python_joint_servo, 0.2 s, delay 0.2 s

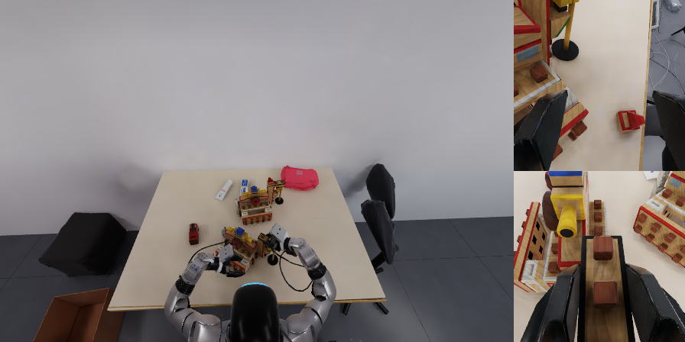R joints -62 -51 12 -13 49 69 37, 334 -46 179, 41 76 -50, 88 -48 -1, 31. L joints -40 51 -3 -27 -50 70 -53, 234 57 138, 10 -87 -48, -92 -26 29, 63. Camera -61 -8 1004, 70 1 -72, 2 -100 1
right.servo_j([-1.076, -0.883, 0.212, -0.221, 0.860, 1.202, 0.652])
right.gripper.move(0.031)
left.servo_j([-0.692, 0.898, -0.051, -0.470, -0.866, 1.227, -0.919])
left.gripper.move(0.063)

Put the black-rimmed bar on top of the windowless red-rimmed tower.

right.servo_j([-1.040, -0.881, 0.225, -0.224, 0.858, 1.196, 0.640])
right.gripper.move(0.000)
left.gripper.move(0.064)
